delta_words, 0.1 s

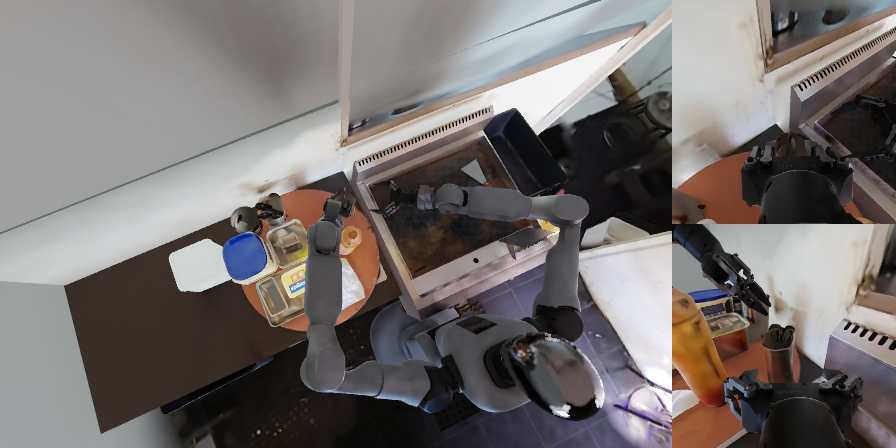R 132 1241 403, -88 45 18, 20 0 98, 102. L 17 1175 379, 18 73 66, 96 0 -27, 46. Camera 1345, 0 97 23, 100 0 0

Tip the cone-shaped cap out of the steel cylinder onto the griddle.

R left 31 down 21 near 12 ccw 1 L left 1 up 1 tipaway 0 open 1
